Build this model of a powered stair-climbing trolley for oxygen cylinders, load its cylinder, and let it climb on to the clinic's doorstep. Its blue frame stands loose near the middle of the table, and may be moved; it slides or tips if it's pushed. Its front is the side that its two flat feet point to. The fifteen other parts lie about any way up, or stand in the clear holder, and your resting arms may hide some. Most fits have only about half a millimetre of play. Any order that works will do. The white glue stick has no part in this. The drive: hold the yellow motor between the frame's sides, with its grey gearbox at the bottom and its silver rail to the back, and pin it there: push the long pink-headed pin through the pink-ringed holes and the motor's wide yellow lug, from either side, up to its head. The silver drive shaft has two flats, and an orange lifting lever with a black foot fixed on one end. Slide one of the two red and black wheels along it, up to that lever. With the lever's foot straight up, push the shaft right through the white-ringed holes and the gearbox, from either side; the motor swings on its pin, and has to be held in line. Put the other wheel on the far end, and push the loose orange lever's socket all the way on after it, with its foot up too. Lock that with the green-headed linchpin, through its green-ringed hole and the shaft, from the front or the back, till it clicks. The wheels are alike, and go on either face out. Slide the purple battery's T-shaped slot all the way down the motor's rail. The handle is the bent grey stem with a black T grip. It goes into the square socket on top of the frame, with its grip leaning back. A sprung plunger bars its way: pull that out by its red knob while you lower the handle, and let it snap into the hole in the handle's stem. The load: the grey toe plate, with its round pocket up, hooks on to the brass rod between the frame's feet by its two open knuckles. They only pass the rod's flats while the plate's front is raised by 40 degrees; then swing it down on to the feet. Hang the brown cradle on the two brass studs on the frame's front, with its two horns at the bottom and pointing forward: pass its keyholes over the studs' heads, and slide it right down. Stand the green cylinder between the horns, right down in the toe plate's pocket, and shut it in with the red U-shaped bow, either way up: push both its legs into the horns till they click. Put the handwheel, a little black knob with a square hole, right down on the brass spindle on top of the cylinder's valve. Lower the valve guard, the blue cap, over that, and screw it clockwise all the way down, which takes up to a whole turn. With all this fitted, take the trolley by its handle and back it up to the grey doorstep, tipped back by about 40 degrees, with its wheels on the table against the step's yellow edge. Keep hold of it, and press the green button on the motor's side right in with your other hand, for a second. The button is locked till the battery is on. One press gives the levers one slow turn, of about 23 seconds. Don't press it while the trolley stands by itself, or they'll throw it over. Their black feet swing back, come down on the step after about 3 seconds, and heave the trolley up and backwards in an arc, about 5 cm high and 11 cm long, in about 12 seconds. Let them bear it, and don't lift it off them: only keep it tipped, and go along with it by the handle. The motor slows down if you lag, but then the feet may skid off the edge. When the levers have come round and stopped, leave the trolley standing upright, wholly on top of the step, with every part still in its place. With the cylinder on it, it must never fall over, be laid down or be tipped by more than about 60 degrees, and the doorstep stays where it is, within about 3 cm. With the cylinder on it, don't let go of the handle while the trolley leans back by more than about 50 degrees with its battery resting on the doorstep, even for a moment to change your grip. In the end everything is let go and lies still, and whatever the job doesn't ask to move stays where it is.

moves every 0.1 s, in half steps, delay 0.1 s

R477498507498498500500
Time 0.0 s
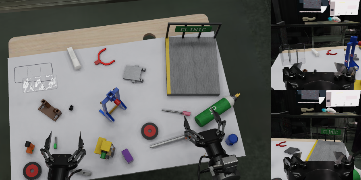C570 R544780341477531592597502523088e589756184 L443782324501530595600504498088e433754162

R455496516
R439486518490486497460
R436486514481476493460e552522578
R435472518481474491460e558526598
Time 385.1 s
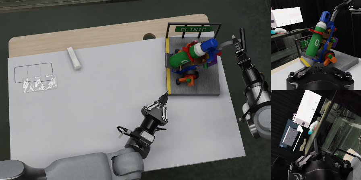C570 R576759394476515596542591496014e635727244 L526792360545522587584522451000e410741276

R510504503
R510504501
R510506501
R506504501
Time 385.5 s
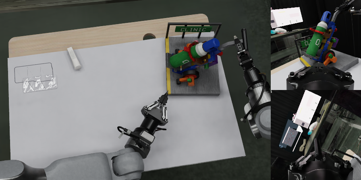C570 R578760394476515596542591496014e635727244 L526792360545522587584522451000e410741276

R504502501
hold
hold
hold
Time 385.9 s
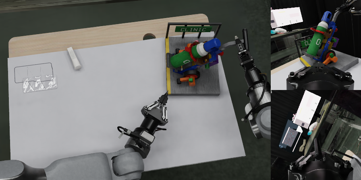C570 R578760394476515596542591496014e635727244 L526792360545522587584522451000e410741276

hold
hold
hold
hold
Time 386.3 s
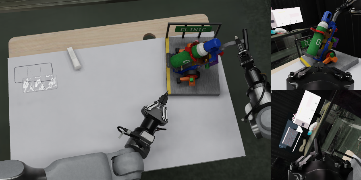C570 R578760394477515596542591496014e635727244 L526792360545522587584522451000e410741276

hold
hold
hold
hold
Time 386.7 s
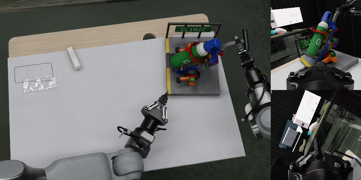C570 R578760394477515596542591496014e635727244 L526792360545522587584522451000e410741276

hold
hold
hold
hold
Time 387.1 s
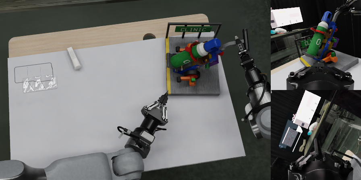C570 R578760394477515596542591496014e635727244 L526792360545522587584522451000e410741276

hold
hold
hold
hold
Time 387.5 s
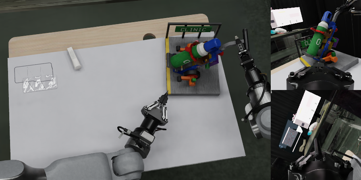C570 R578760394477515596542591496014e635727244 L526792360545522587584522451000e410741276

R502500500
R506500501
R512500500
R518500500
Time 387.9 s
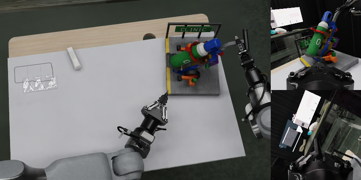C570 R579761394476515596542591496014e636726243 L526792360545522587584522451000e410741276

R522500501
R524498503
R526498503500502500500
R528496504
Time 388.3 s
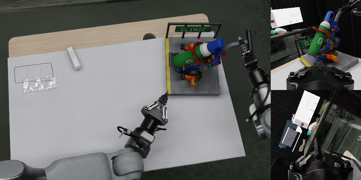C570 R582761394476515596541591496014e636725243 L526792360545522587584522451000e410741276

R526496501
R520494503
R516496502500500500500
R518496502
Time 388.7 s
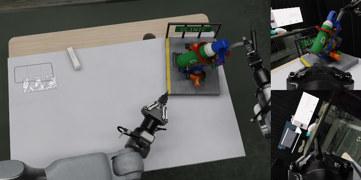C570 R585762394476515596541591496014e637723242 L526792360545522587584522451000e410741276

R518494502
R518494502
R518494504
R516494504500502500500
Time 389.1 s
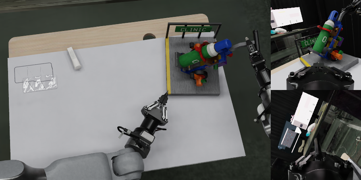C570 R587762394476516596541591495014e638722242 L526792360545522587584522451000e410741276

R512494504
R508494503
R506494503
R506494503
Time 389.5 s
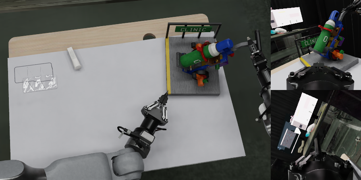C570 R588762394476516596541591495014e638722242 L526792360545522587584522451000e410741276

R506494503
R506494501
R504496501
R500496502
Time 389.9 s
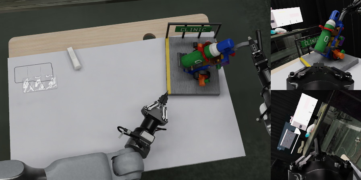C570 R589762394477516596541591495014e638721242 L526792360545522587584522451000e410741276

R498496502
hold
hold
hold
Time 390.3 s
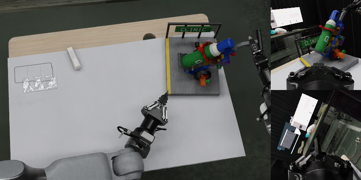C570 R589761394477516596541591495014e638721242 L526792360545522587584522451000e410741276

hold
hold
hold
hold
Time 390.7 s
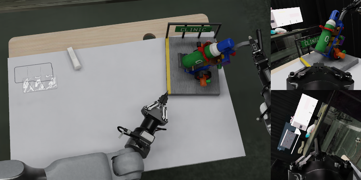C570 R589761394477516596541591495014e638721242 L526792360545522587584522451000e410741276

hold
hold
hold
hold
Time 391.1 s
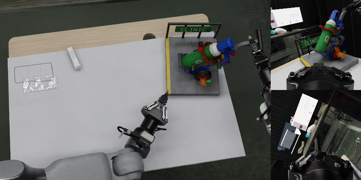C570 R589761394477516596541591495014e638721242 L526792360545522587584522451000e410741276

hold
hold
hold
hold
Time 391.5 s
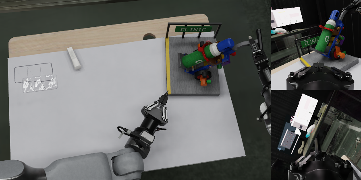C570 R589761394477516596541591495014e638721242 L526792360545522587584522451000e410741276

hold
hold
hold
hold
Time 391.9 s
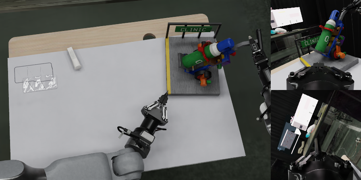C570 R589761394477516596541591495014e638721242 L526792360545522587584522451000e410741276

hold
hold
hold
hold
